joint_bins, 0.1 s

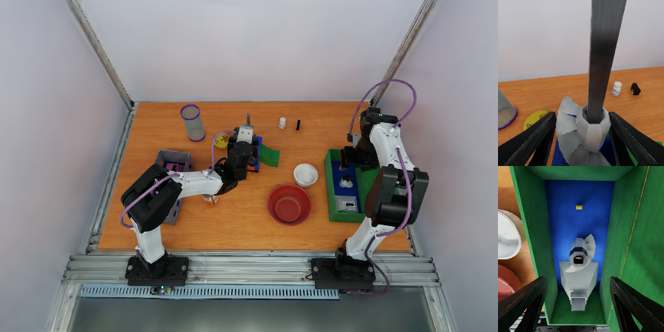R joints -10 101 84 -73 0 -7, 319 -361 136, 0 0 -100, -5 -100 0, 63. L joints -46 106 59 31 -36 -9, 423 14 181, 96 -14 -25, -15 -99 -2, 55. Camera -160 -12 966, 51 2 -86, 1 -100 -1

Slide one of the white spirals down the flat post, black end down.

128 129 121 137 128 128 172 128 128 128 127 127 127 214
